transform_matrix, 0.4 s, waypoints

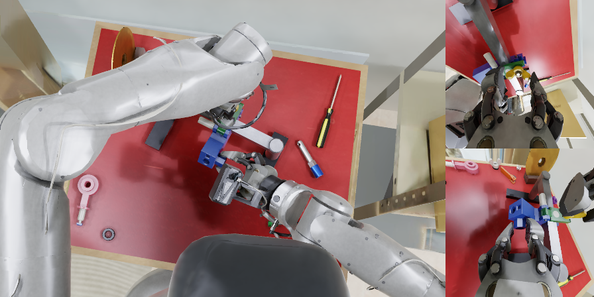R 346 46 99, 41 78 -47, 91 -30 29, 25. L 454 41 144, -3 -1 -100, 82 -58 -1, 48. Camera 179 26 1255, 16 2 -99, 13 -99 0
right matrix: -0.081 0.907 0.412 0.346 0.548 -0.305 0.779 0.046 0.832 0.290 -0.473 0.099; gripper: 0.025
left matrix: 0.578 0.815 -0.028 0.454 0.815 -0.579 -0.015 0.041 -0.028 -0.014 -1.000 0.144; gripper: 0.048

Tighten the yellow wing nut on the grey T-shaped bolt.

right matrix: -0.083 0.906 0.416 0.346 0.551 -0.306 0.776 0.046 0.831 0.293 -0.473 0.099; gripper: 0.000
left matrix: 0.829 0.558 -0.024 0.453 0.558 -0.830 -0.011 0.042 -0.026 -0.004 -1.000 0.142; gripper: 0.004
